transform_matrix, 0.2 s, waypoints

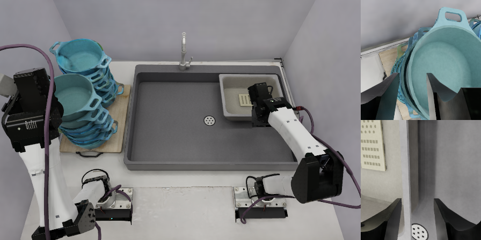R 292 -308 154, 37 -45 -81, -91 1 -41, 37. L 182 433 406, 48 73 -48, 87 -37 31, 33. Camera -190 30 975, 50 -2 -87, -1 -100 2
right matrix: -0.192 -0.911 0.366 0.292 -0.891 0.006 -0.453 -0.308 0.411 -0.413 -0.813 0.154; gripper: 0.037
left matrix: -0.047 0.874 0.484 0.182 0.569 -0.375 0.732 0.433 0.821 0.310 -0.480 0.406; gripper: 0.033

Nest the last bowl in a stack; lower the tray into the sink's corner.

right matrix: -0.182 -0.909 0.376 0.277 -0.891 -0.010 -0.454 -0.307 0.416 -0.417 -0.808 0.176
left matrix: -0.043 0.876 0.480 0.182 0.572 -0.372 0.731 0.433 0.819 0.306 -0.485 0.406; gripper: 0.032
